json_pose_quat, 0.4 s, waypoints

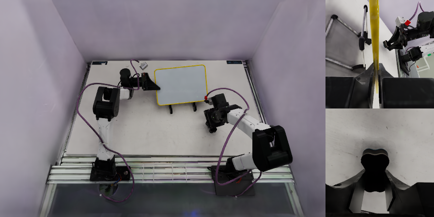R 248 -233 38, 34 13 -93, 30 -95 -2, 30. L 454 63 125, 4 -100 1, -60 -2 80, 5. Camera -185 23 952, 51 1 -86, 0 -100 -2
{"right": {"position": [0.248, -0.233, 0.038], "rotation": [0.038, -0.972, -0.146, -0.182], "gripper": 0.030}, "left": {"position": [0.454, 0.063, 0.125], "rotation": [0.669, 0.673, -0.209, 0.237], "gripper": 0.005}}

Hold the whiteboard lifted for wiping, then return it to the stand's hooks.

{"right": {"position": [0.245, -0.234, 0.022], "rotation": [0.027, -0.974, -0.135, -0.178], "gripper": 0.023}, "left": {"gripper": 0.000}}
